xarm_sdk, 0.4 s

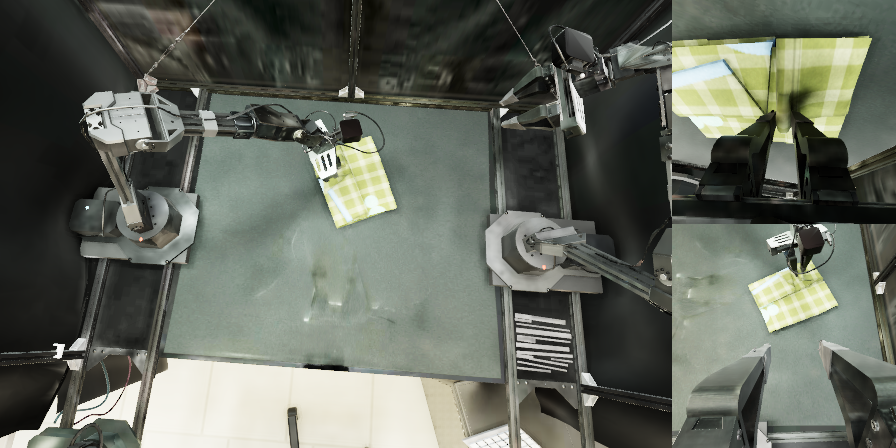R 154 -277 392, 0 74 -68, 100 0 0, 35. L 192 23 60, 8 -46 -88, 95 31 -8, 11. Camera -240 0 968, 28 1 -96, 7 -100 1
right.set_servo_cartesian([154.3, -277.4, 391.8, -179.6, -47.4, 89.6])
right.set_gripper_position(591)
left.set_servo_cartesian([192.3, 23.2, 59.6, -174.9, 27.4, 110.5])
left.set_gripper_position(189)

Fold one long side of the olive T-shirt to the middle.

right.set_servo_cartesian([154.4, -277.4, 392.0, -179.6, -47.4, 89.6])
right.set_gripper_position(607)
left.set_servo_cartesian([192.3, 33.5, 164.5, -173.4, 44.5, 109.8])
left.set_gripper_position(0)
